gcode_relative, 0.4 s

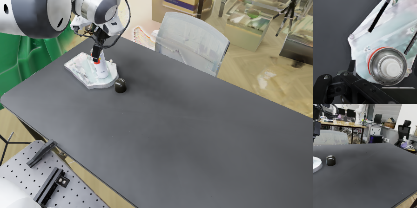R 552 374 144, -19 28 -94, 82 57 0, 88. Camera 121 -305 748, 49 40 -78, 63 -77 0

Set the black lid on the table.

G91 G1 X6.1 Y-9.6 Z29.6 A-0.1 B-0.1 C0.4 S88.0
